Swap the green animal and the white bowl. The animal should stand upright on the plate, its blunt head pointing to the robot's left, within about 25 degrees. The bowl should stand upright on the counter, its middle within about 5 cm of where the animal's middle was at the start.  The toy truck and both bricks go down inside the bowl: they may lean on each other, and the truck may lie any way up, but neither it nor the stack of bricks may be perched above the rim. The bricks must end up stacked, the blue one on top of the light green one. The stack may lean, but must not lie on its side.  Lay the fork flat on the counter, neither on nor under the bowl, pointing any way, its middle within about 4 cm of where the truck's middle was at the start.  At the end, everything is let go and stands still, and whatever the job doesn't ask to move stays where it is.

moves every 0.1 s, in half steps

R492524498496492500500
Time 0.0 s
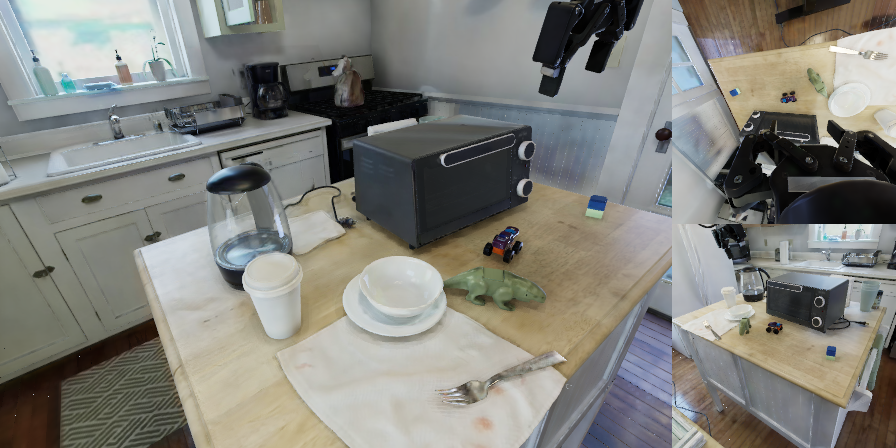C528 R574524373508596528414521454088e639440261

R486550496494484499500
R472596493487470499495
R459632490481458500495
R452660488478450501493
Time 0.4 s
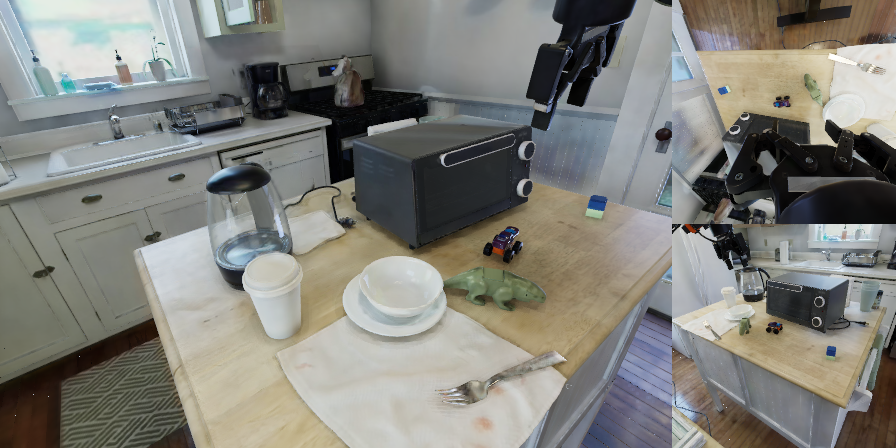C528 R571537371506597523421519441082e637440266

R451670489477448500500
R448674490477446500495
R447672492477444500500
R446668494478446501495
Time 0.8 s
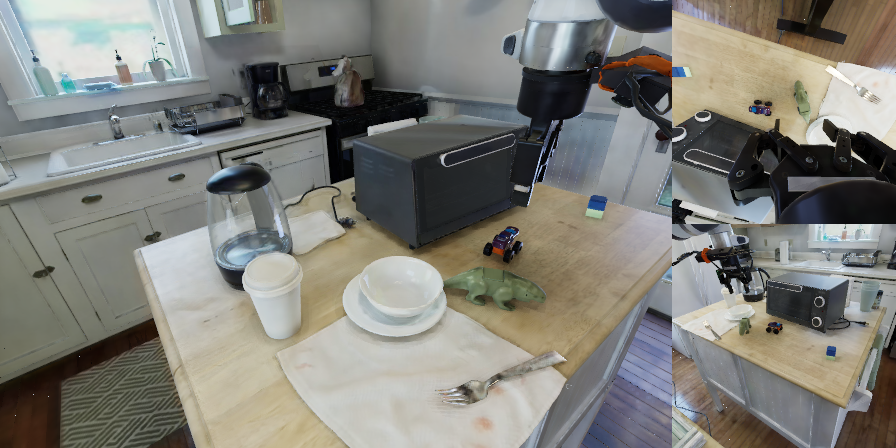C528 R565559369503599513437512423077e629441278

R447664495478446501500
R453636500483454501500
R458608508485462503500
R467564513492476502500
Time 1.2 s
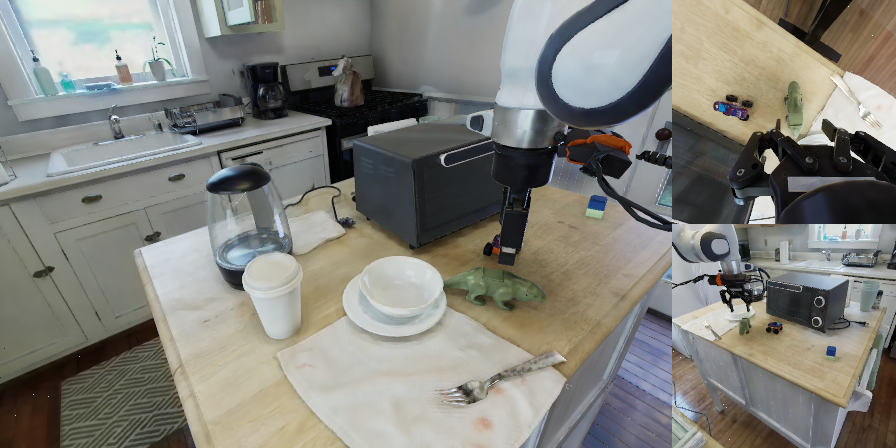C528 R560583366502600502458503409074e618446293

R476528514496486502500
R480506511500494504500
R483494509501496505500
R487492506
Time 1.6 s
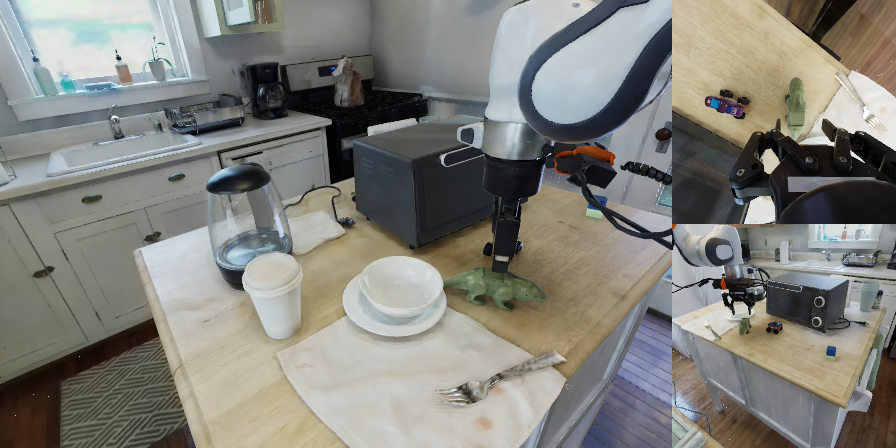C528 R558586368503600501461502408074e616448296

R488494505
R492496502
R495498501
hold
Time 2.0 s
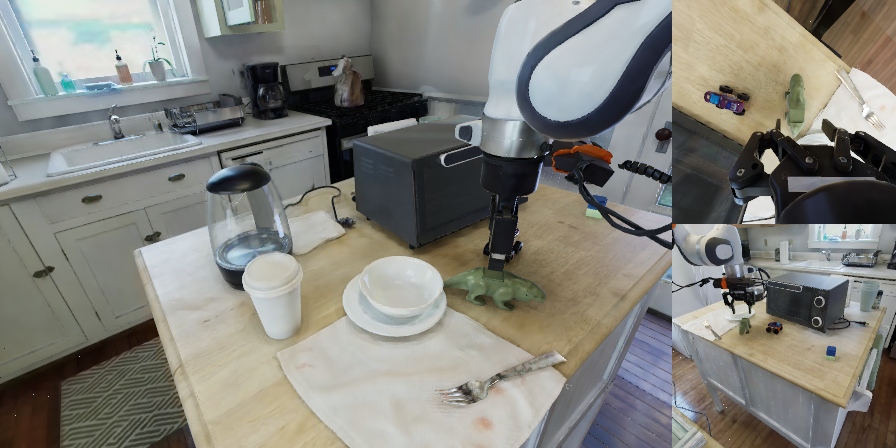C528 R557585368501600501462501407074e616448296

hold
hold
hold
R500528500
R499556502500504500500
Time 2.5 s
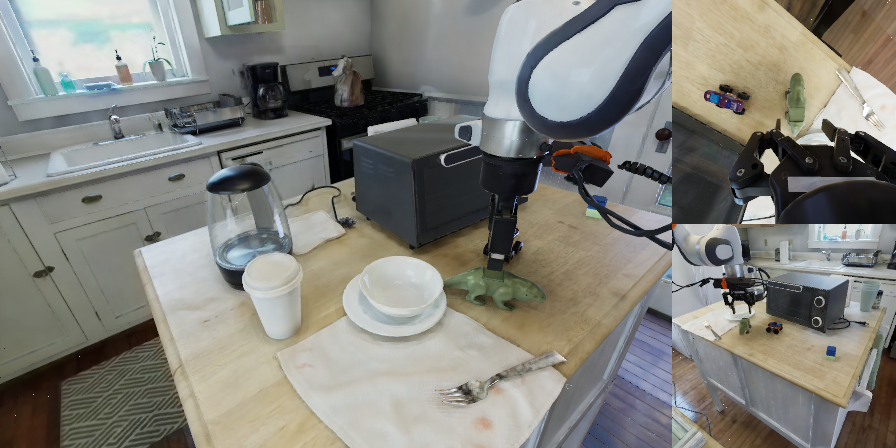C528 R557586368500600502462501407074e615448297

R499578502
R502592501
R502582501
R503566502
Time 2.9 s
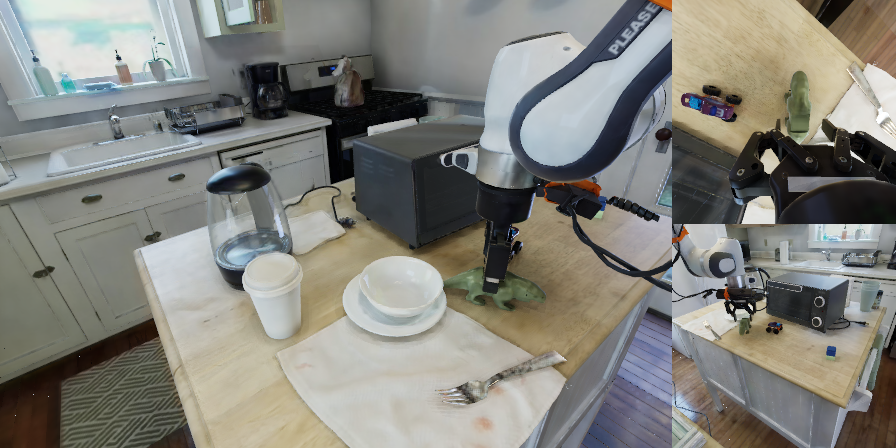C528 R556596368500600501462501407074e611451302

R502540504
R503520506
R502508508
R502502508
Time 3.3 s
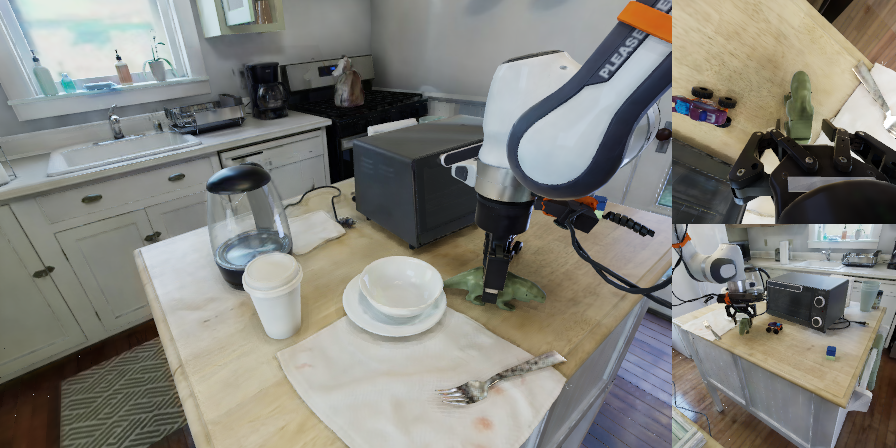C528 R556600368500600501462501407074e610453305

R502502508501504498460
R503504506501504498460
R503506506500502496460
R504506505500502496460
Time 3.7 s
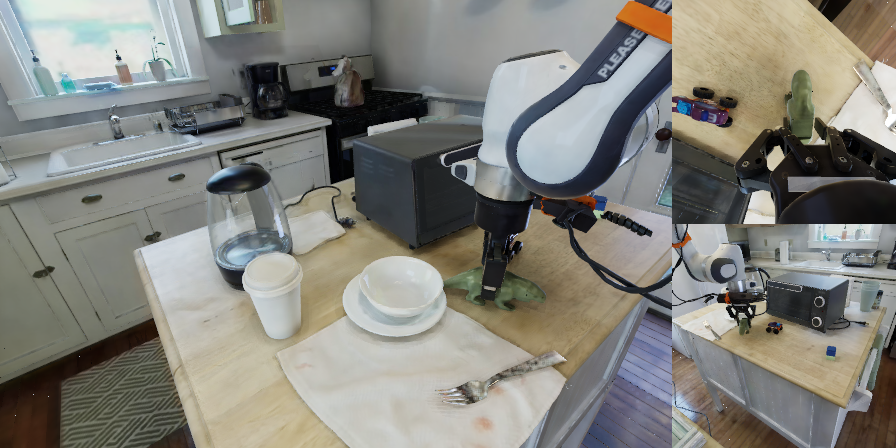C528 R556600368499600501461501408052e609454305

R504504505499500497460
R503502502499500497460
R503502499499500497460
R504502498499500497460
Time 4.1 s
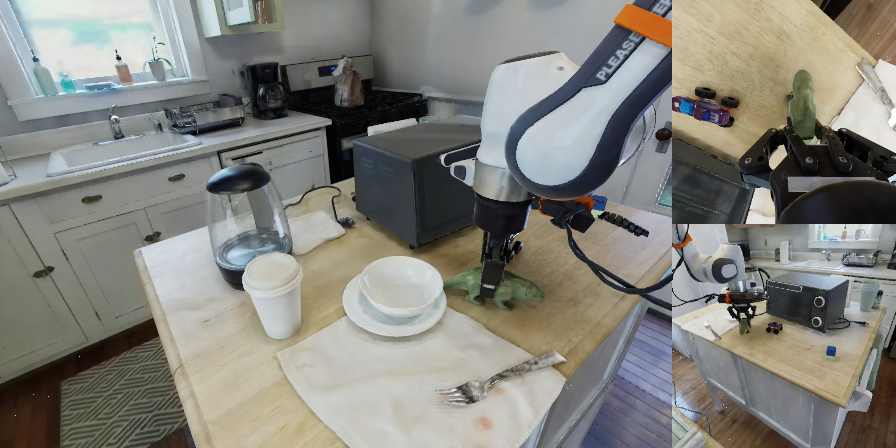C528 R556601369500600502461502408040e609454305

R504484498499500497460
R505466496
R506434494
R504402493
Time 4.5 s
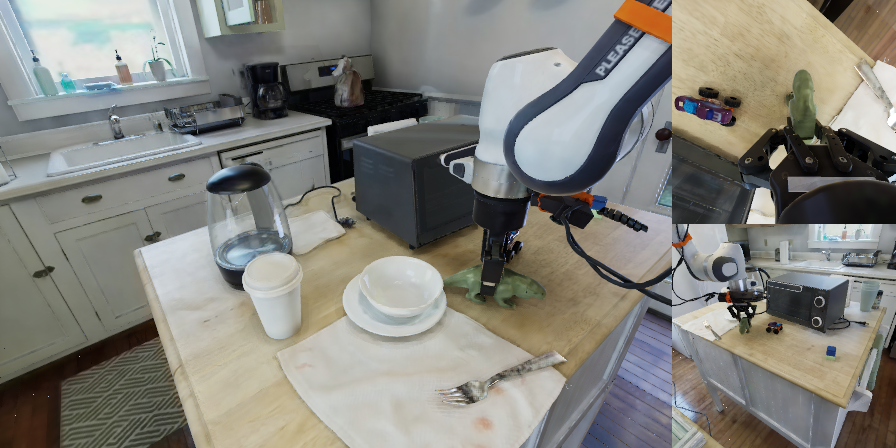C528 R556599369501600501461502408040e610453304

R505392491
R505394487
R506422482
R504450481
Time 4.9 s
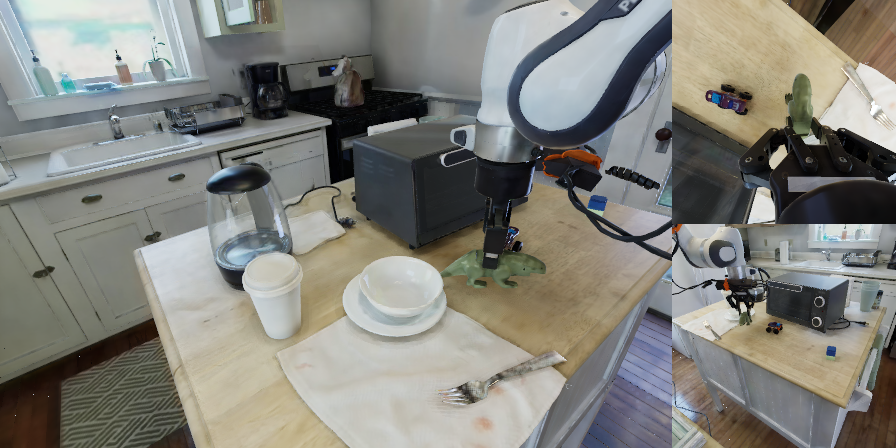C528 R556587371502600502461503408034e614449299

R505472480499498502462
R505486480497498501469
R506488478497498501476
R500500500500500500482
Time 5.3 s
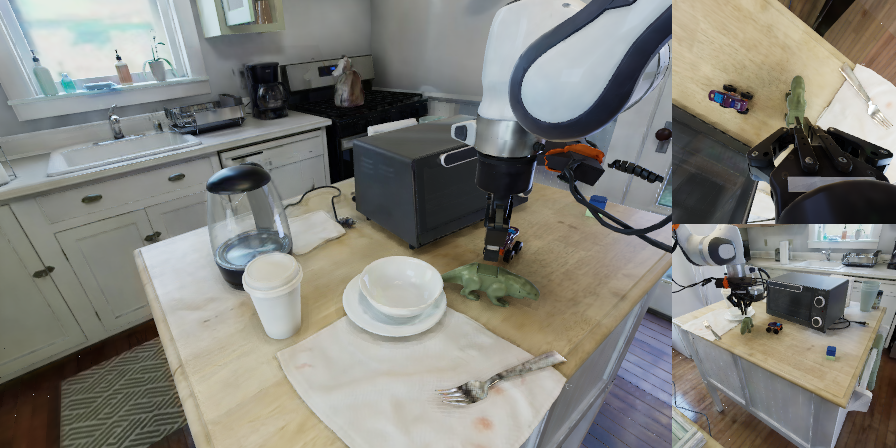C528 R557586370502600502461503408011e615448298

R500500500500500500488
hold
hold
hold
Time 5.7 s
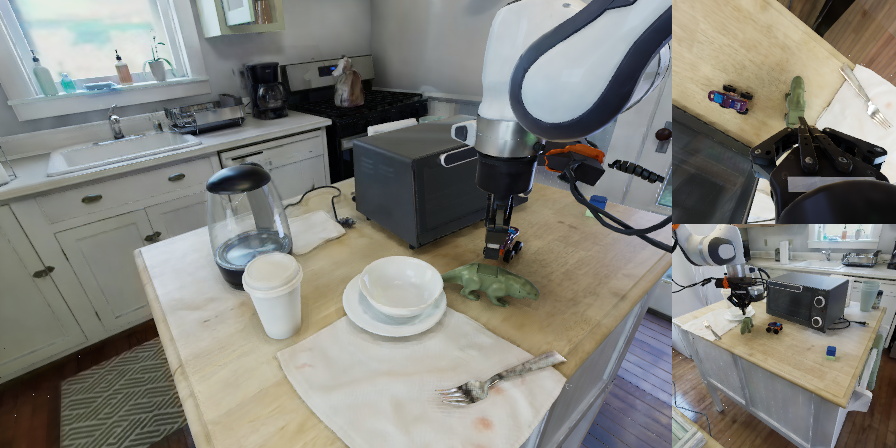C528 R557586370502600502461502408000e615448298

R499500502500500500540
R499500502500500500540
R499500502500500500540
R499500502500500500540
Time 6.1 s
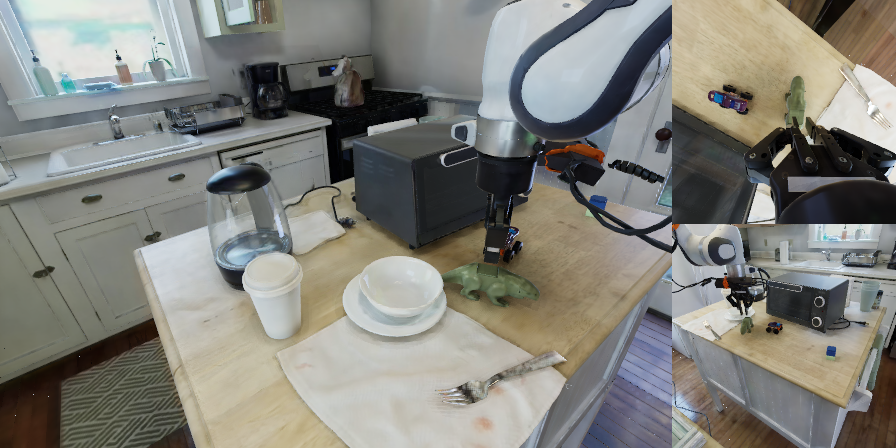C528 R557586370502600502461502408025e615448298

R499500502500500500540
R499500502500500500540
R499500502500500500534
R499500502500500500525
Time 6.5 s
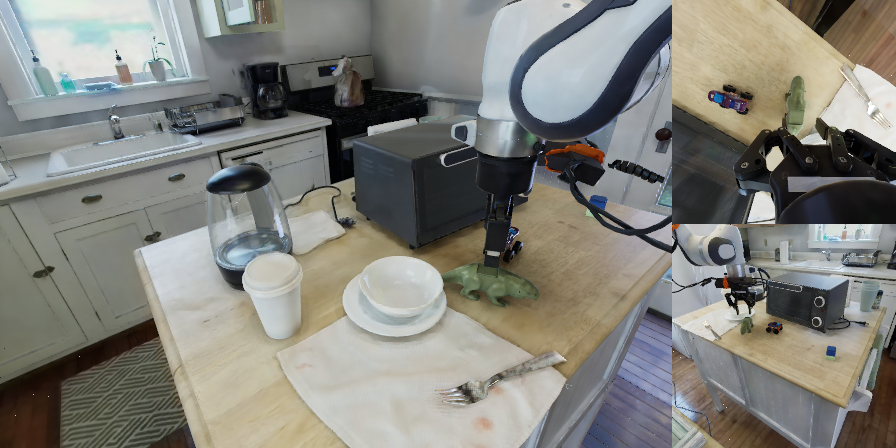C528 R557586370502600502461502408060e615448298

R499500502500500500517
R499500502500500500508
hold
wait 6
R496530502499504502500
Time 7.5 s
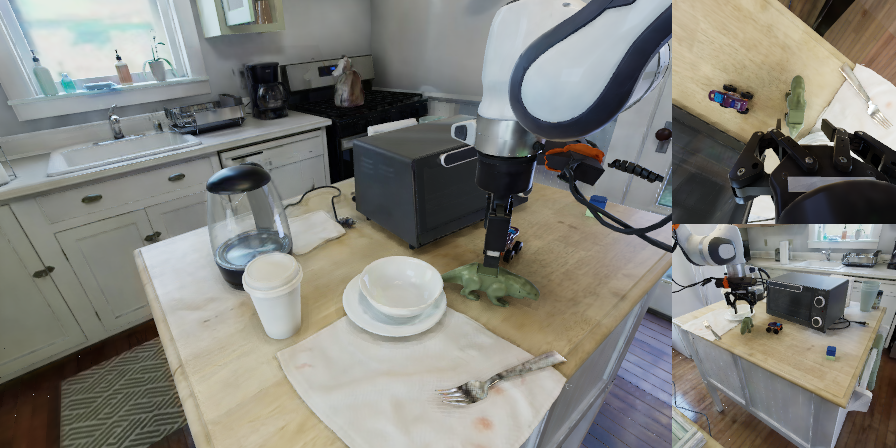C528 R557585370502600502461503408072e615448298

R492558505498508503500
R491580507498508503500
R487590511500506504500
R487580511502504504500
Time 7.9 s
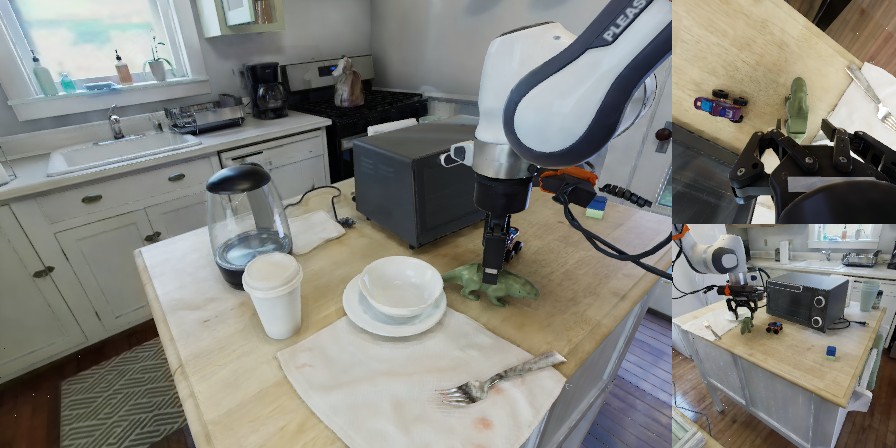C528 R557595370503600500458501409072e611452303

R487564511502502504500
R487538511504502505500
R488518512504502505500
R491506511504502505500
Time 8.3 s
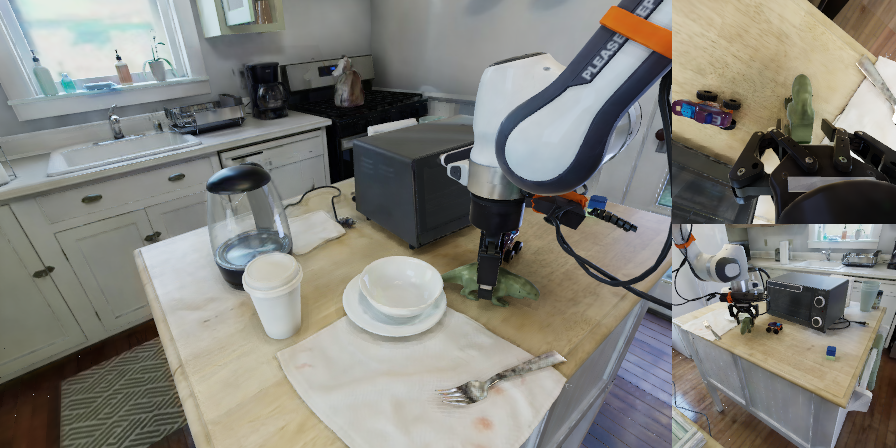C528 R556601370503600499457500410072e609455307

R492500509504500505500
R493502508504500505460
R494504506505500503460
R495504504503500502460
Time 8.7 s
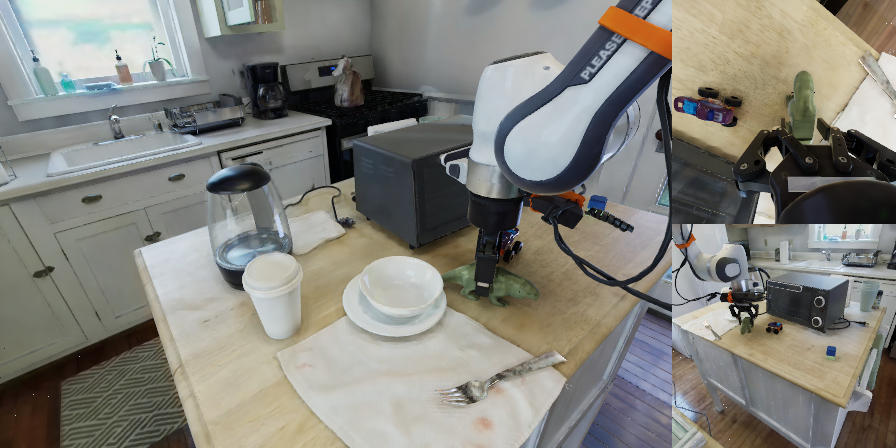C528 R555601371501600500457501410055e608455307

R500504500502500501460
R501504498502500501460
R501502498502500501460
R502502497500500500460
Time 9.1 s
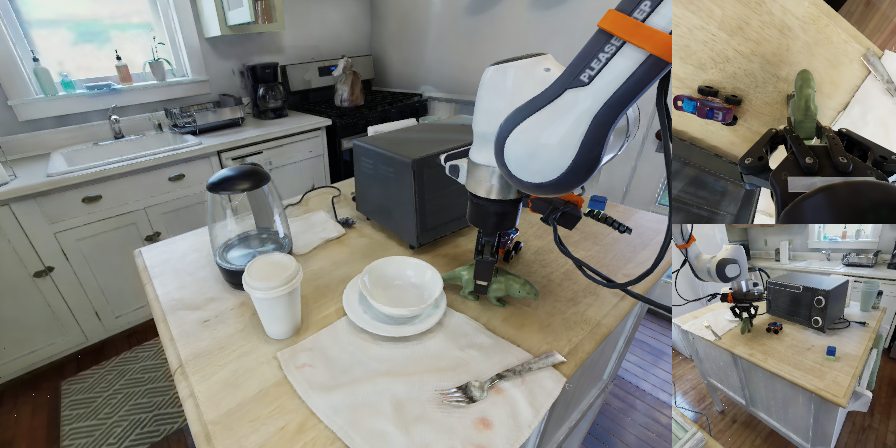C528 R555601372501600501457501410040e608455307

R502502497500500500461
R505484496500500500461
R505466496
R506434494
R507402492
R509392489
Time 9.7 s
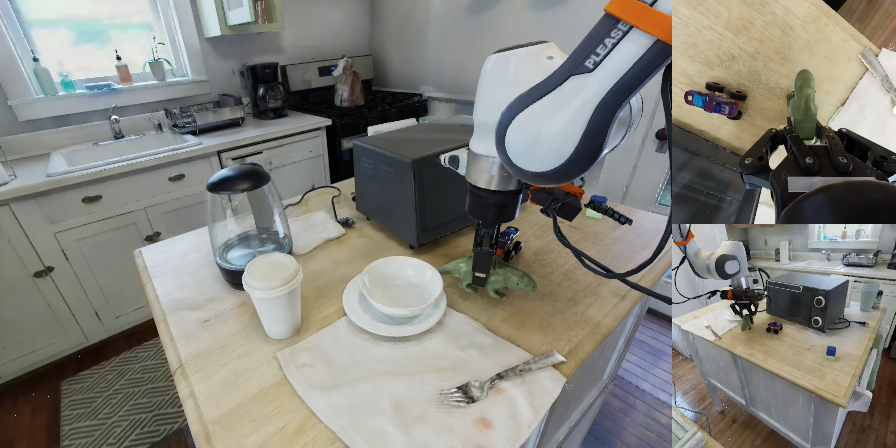C528 R554596373500600503457502410040e610454305

R512394484
R512422479
R511450477
R511472477494500499490
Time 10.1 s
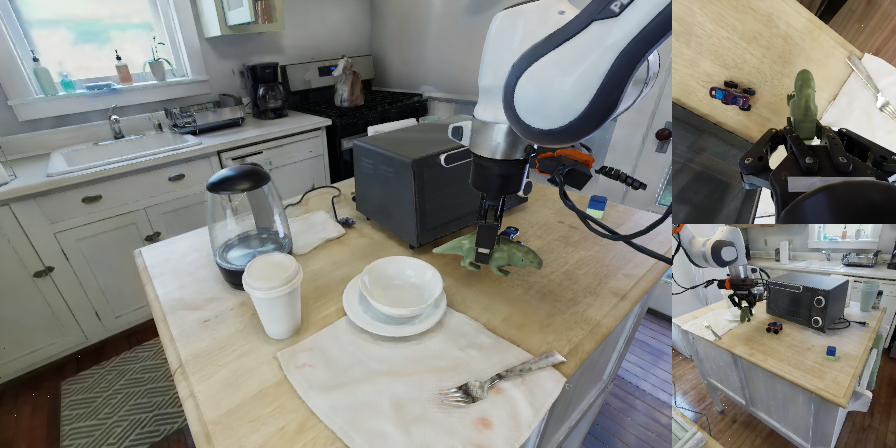C528 R555587373500600504457503410040e614450299

R510482478494500499490
R507484483
R503486490
R502490497
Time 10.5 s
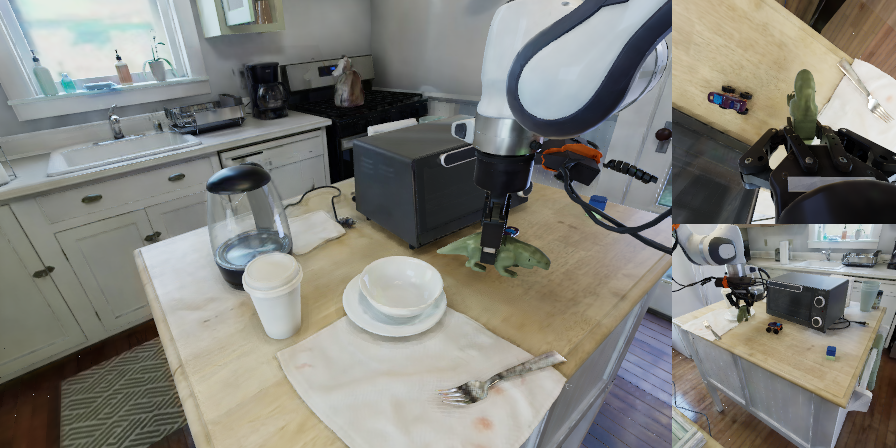C528 R556585371501600501456502410040e615449298

R502496501
hold
R501502503
hold
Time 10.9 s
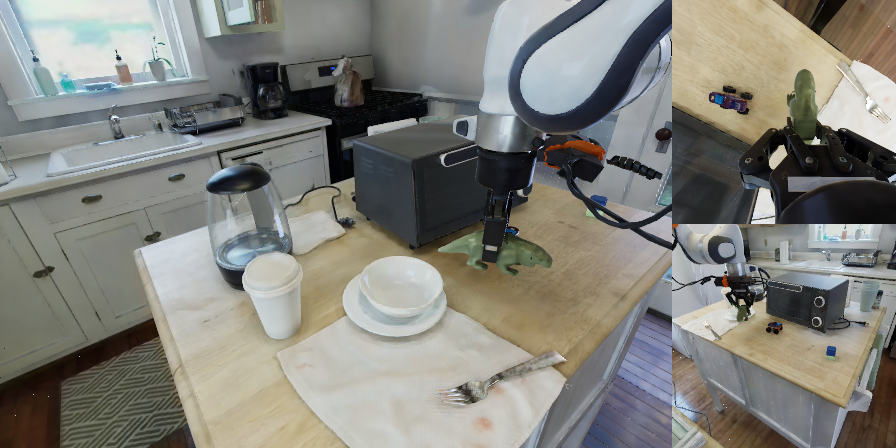C528 R556584371500600501457501410040e615448297

hold
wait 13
R522502506500518500490
R548502510500536500490
R579502512501560498490
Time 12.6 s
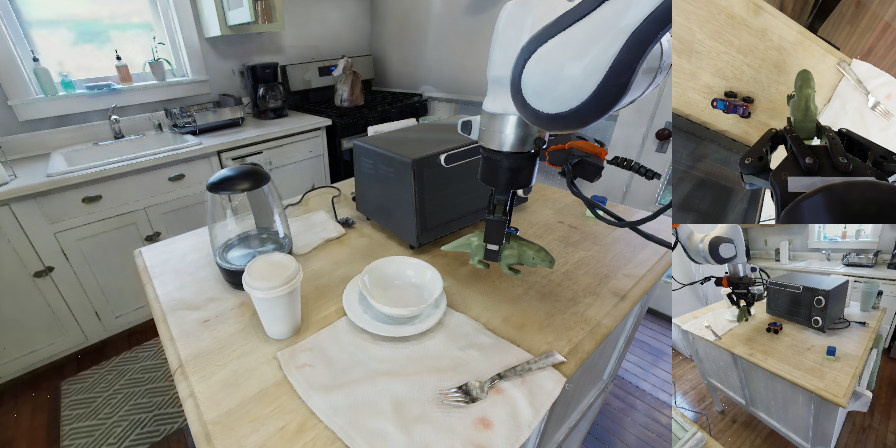C528 R559585372500600500449501414040e616448298

R602500512501574498490
R613496509503582499490
R614490507504586500490
R614486504506586501490
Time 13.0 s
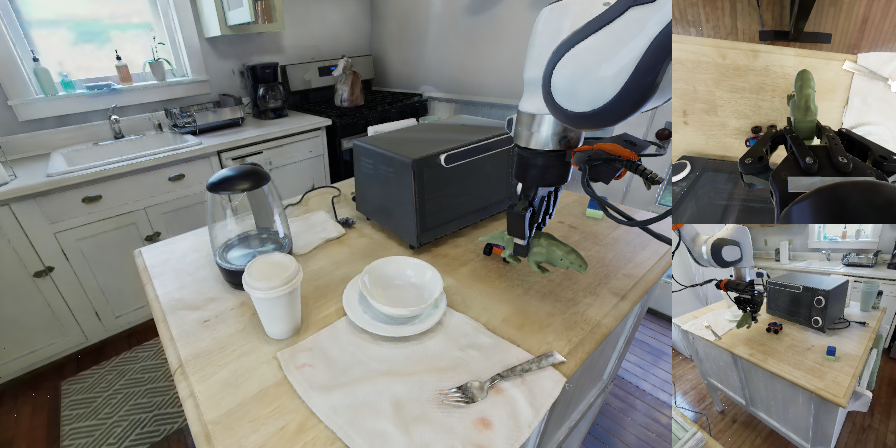C528 R573586374502600499424501435040e619447297

R612486503505588503490
R607498500505584503490
R601512502505578503490
R575540498504554500490
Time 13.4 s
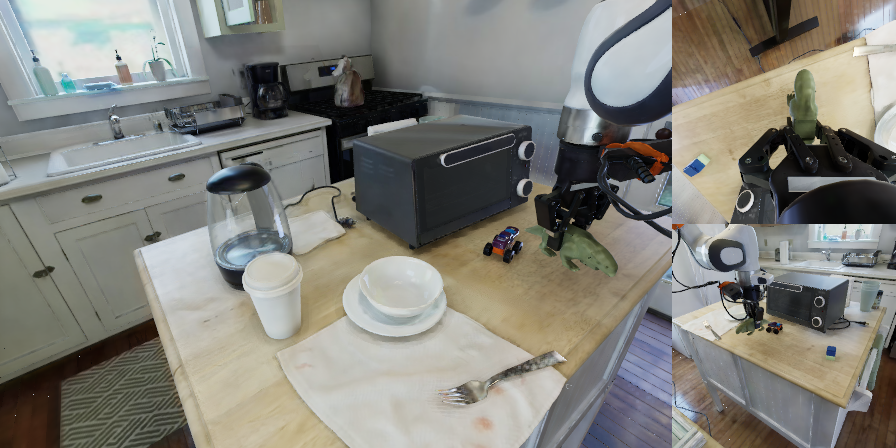C528 R591587376502600498403501475040e624446296

R551562496504532500490
R524572495504518500490
R508576498504510500490
R502564501503506499490
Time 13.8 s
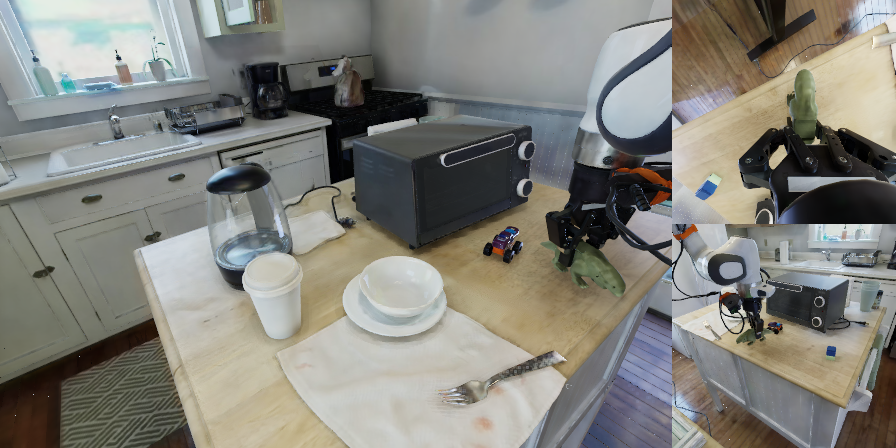C528 R595596375502600499401501484040e623447300

R500550504
R497530505
R495514509
R493506508503504502529
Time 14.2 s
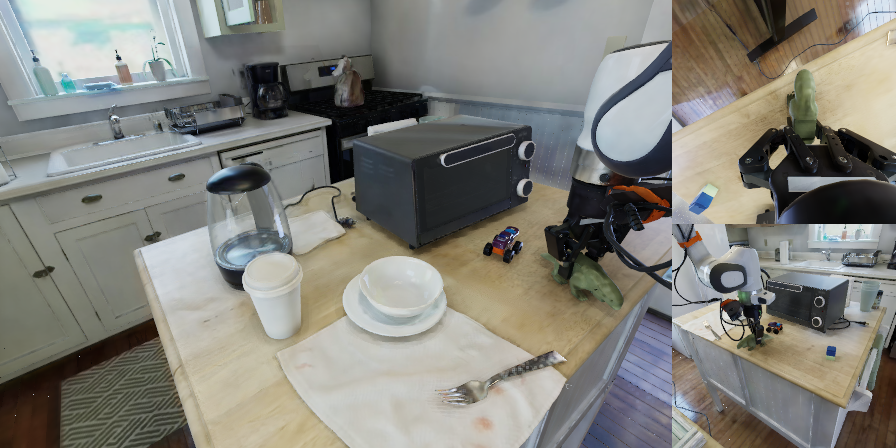C528 R596601374502600499401502484040e621449303

R493504508503502502529
R494504506503502502529
R498504503502502501520
R499504502500502500512
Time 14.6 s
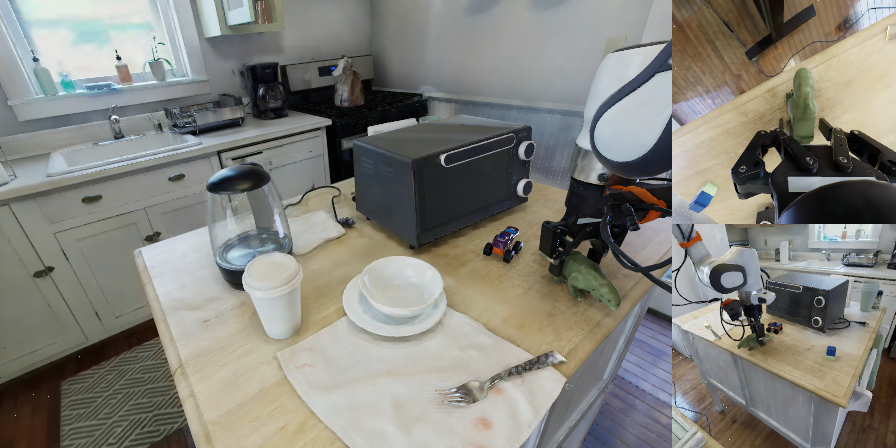C528 R595601375501600500401501485066e621450304

R500504500
hold
hold
hold
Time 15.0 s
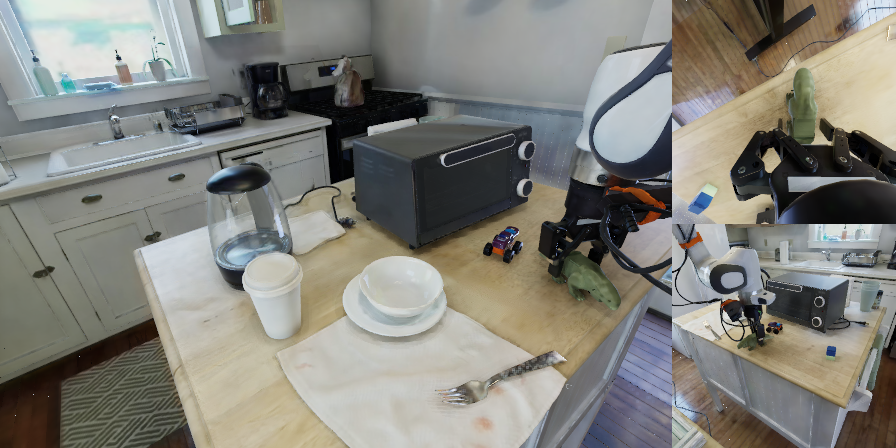C528 R595602375501600500401501485068e621450304

hold
hold
hold
R502482501
R502466501
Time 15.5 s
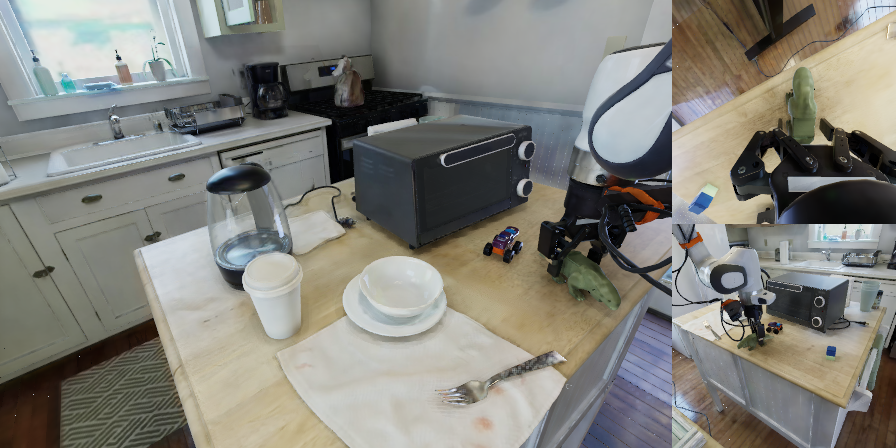C528 R595601376501600500401501486068e621449303

R503432499
R503402495
R467392485497498510492
R429392479494496522492
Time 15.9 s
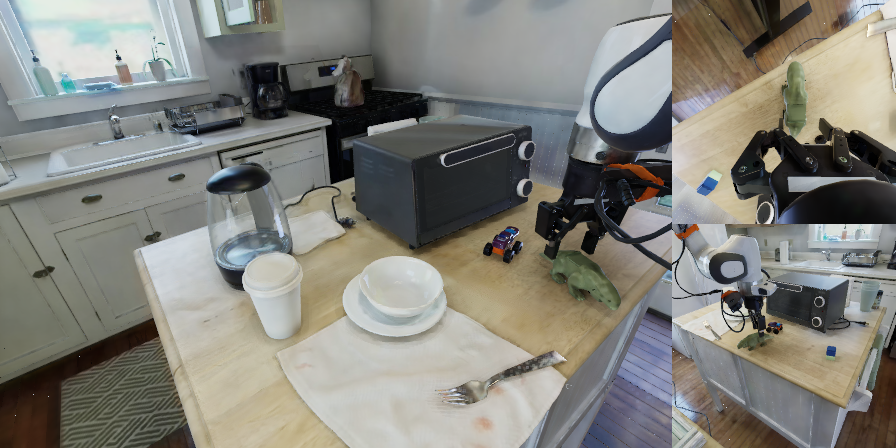C528 R592592378498600501401498487062e623447299

R381424469491494532487
R349454464489492538493
R334480467488490540487
R327494470488488540492
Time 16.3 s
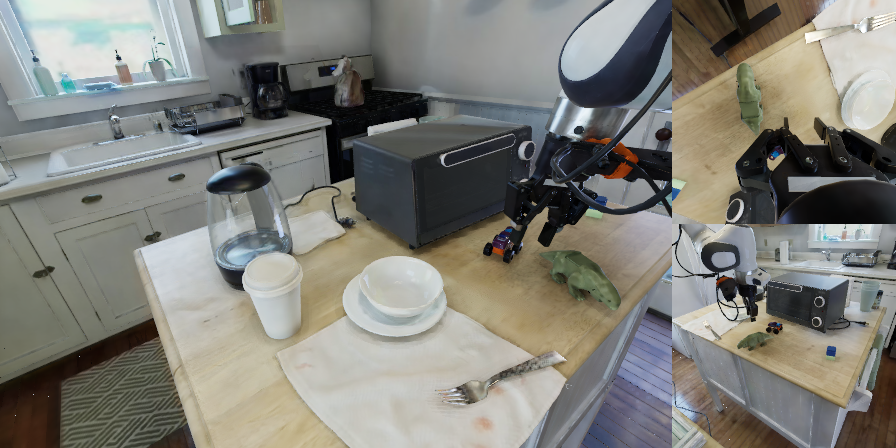C528 R573584375481598499403481488050e623445295

R328502477489488538488
R328506484489488538493
R356508489492490533492
R380508494494490526500
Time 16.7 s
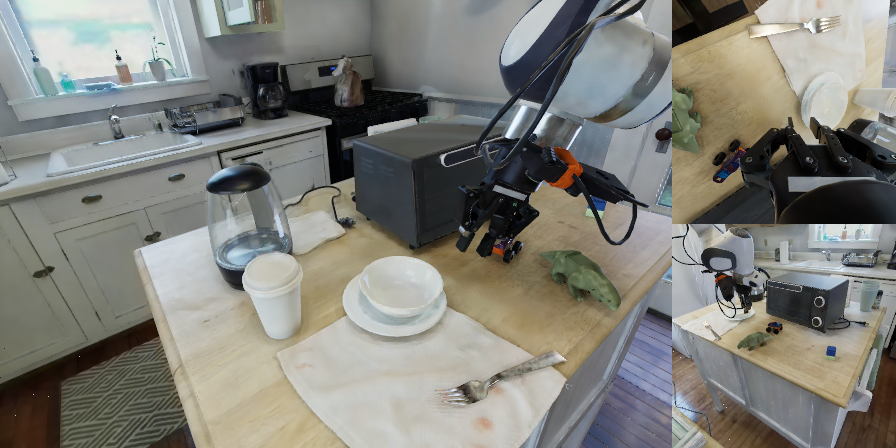C528 R546584371461592494409460487035e617449300

R428506500497492517500
R462502501499492509500
R485500503500494504500
R494496499501494503500
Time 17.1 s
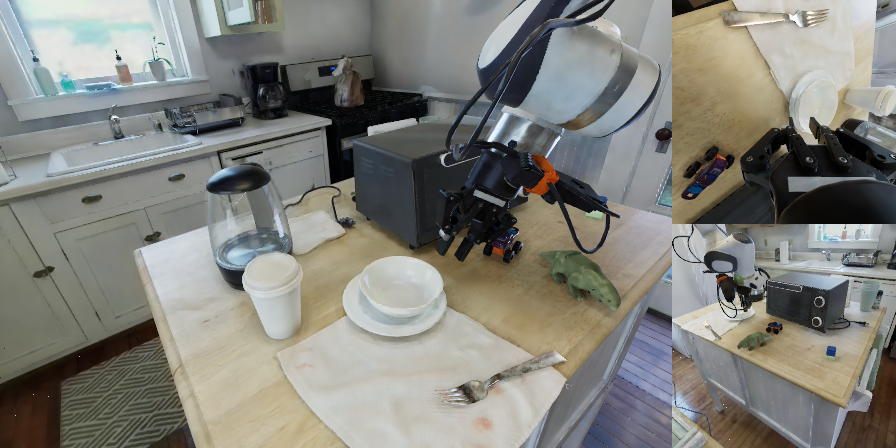C528 R539585372457590493411456487034e614451303

R497496498501494503500
R498496496501494503500
R498496496499494502500
R499498495
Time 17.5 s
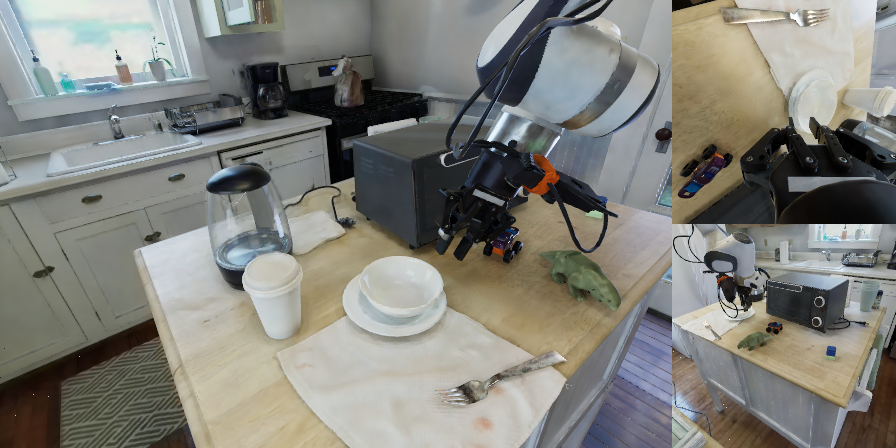C528 R539585372456590493412456485034e614451303

R499498495
R500498496
hold
hold
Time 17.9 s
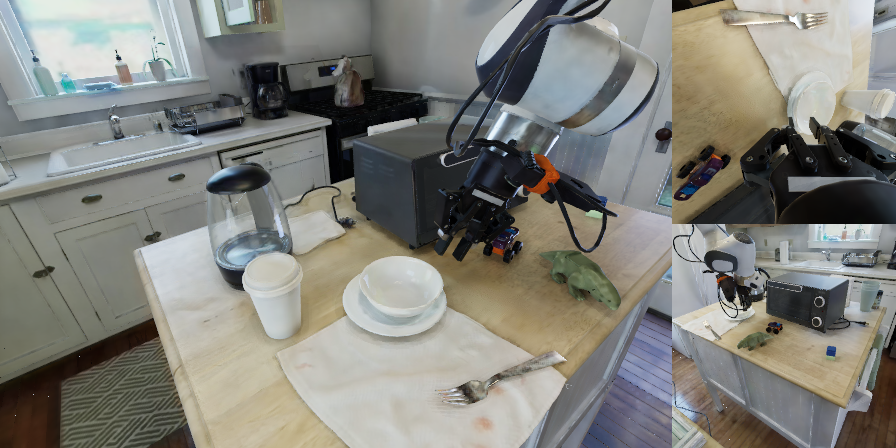C528 R538585371456589491412455484034e614451303

hold
hold
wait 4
R485520498
R472542497
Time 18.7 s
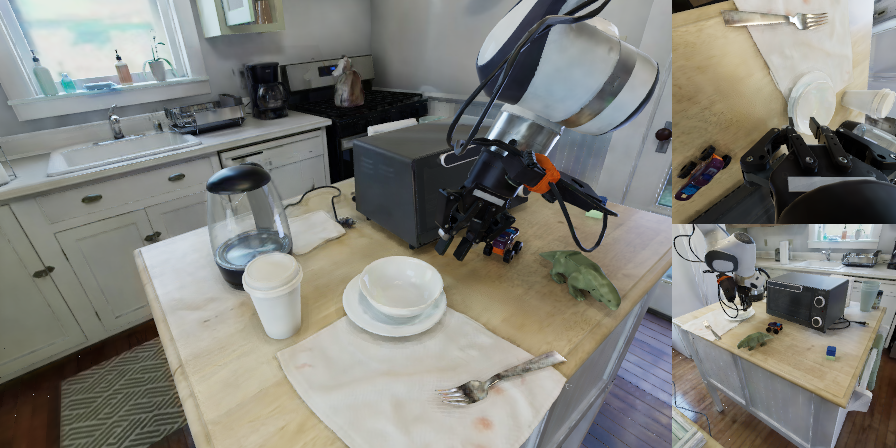C528 R539585371456589491412455484034e614451303

R463558497
R457570498
R460566504
R465556507504504500500
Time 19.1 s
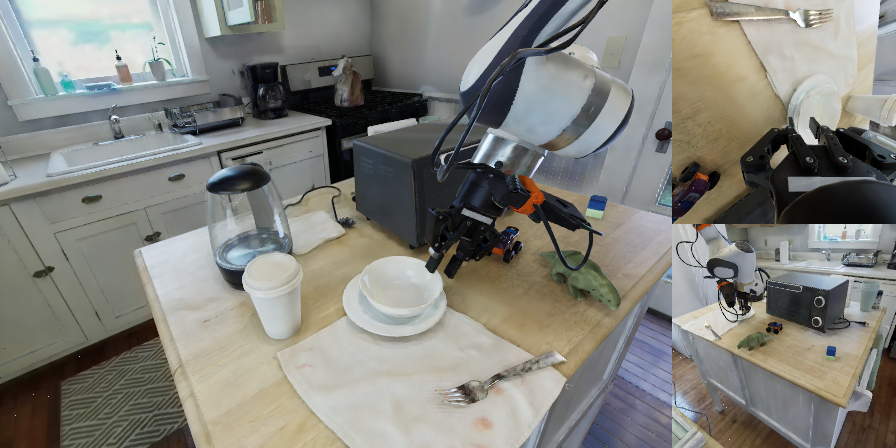C528 R535592369456589488412455484034e611454307

R475536511506504501500
R484522511506504501500
R488510512506504501500
R491506511506504501500
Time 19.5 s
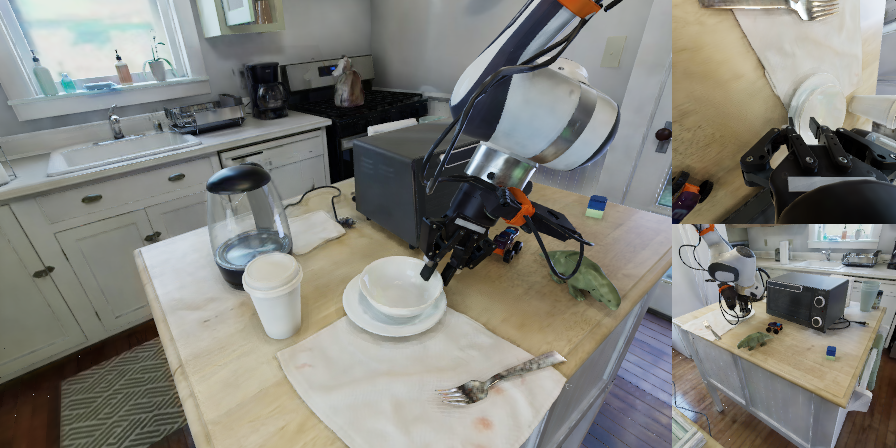C528 R533596369456589488412455484034e609457310

R492506509505504499466
R493508508505504499466
R495508504504504500470
R496508502503504499479
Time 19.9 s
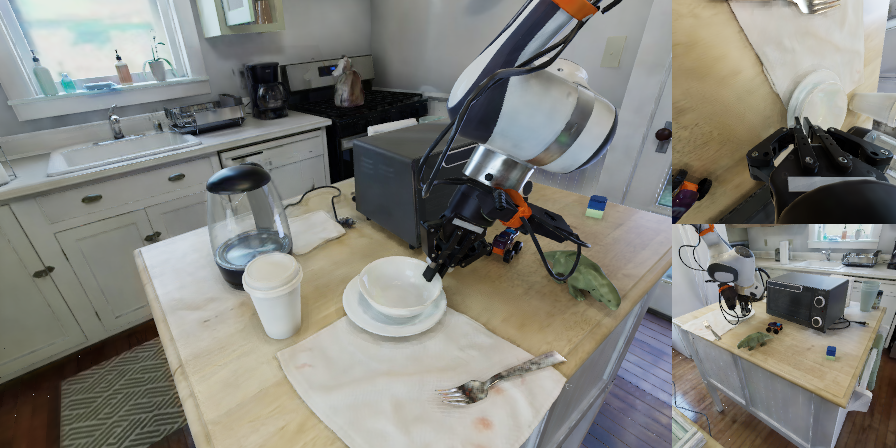C528 R532596370456589491412455484008e608457310

R499506502500502500488
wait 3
R501480498
R503464499
R504448498
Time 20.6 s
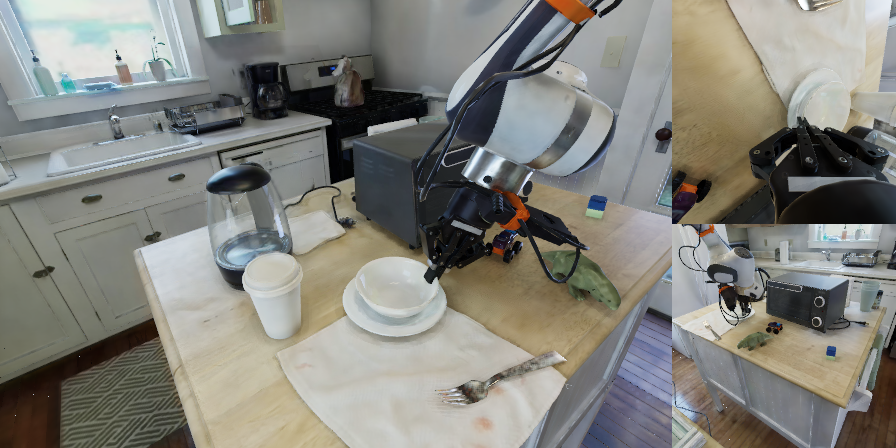C528 R531596370456589492412455484004e608457310

R505432496
R507438492
R510450487
R515466483
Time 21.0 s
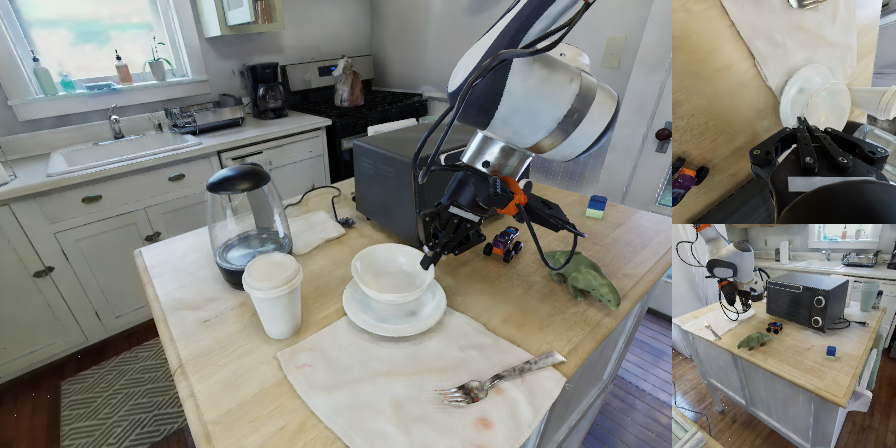C528 R530591372455589493413454484004e609455308

R517476480495498497496
R517482482
R512486488
R506492494
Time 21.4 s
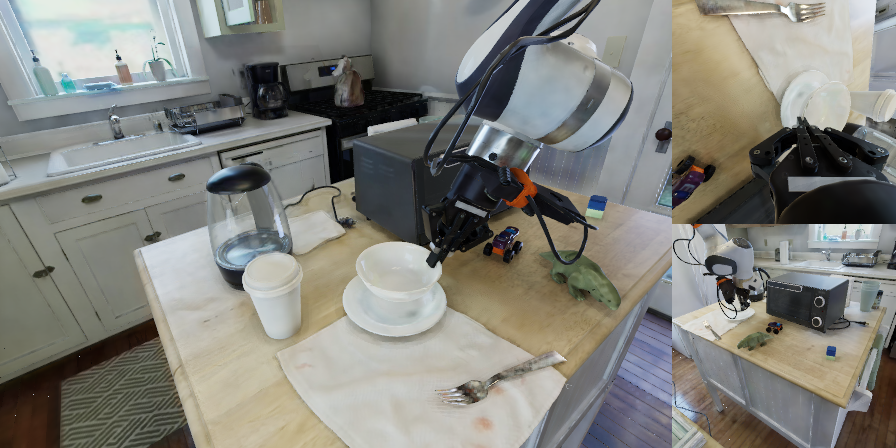C528 R532588370456589491412455484003e611453306

R499496497
hold
R495504501
R496504502
